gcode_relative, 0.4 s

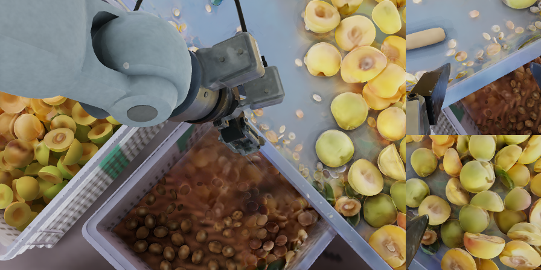R 422 -331 159, 55 15 -82, 27 -96 1, 101. L 422 -50 96, 30 -36 -88, -76 -64 0, 72. Camera 207 -72 767, 23 11 -97, 45 -90 0

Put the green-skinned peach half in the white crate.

T2 G91 G1 X5.7 Y-44.4 Z-5.0 A0.2 B0.2 C-1.3 S72.4
